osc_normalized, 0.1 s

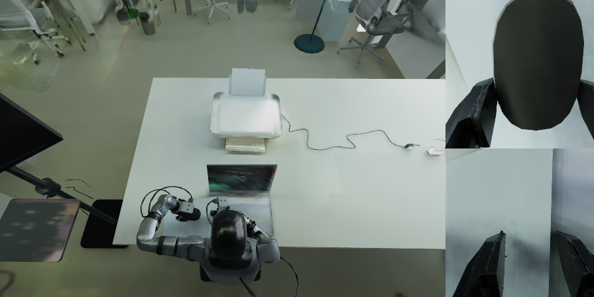R 210 78 35, 35 40 -84, 13 -91 -38, 42. L 187 215 89, -8 -45 -89, -99 16 1, 64. Camera -92 21 1204, 51 2 -86, 3 -100 -1

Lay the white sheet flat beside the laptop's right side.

[0.000, 0.000, 0.004, 0.000, 0.000, 0.000, -0.04, 0.000, 0.000, 0.000, 0.000, 0.000, 0.000, 0.41]
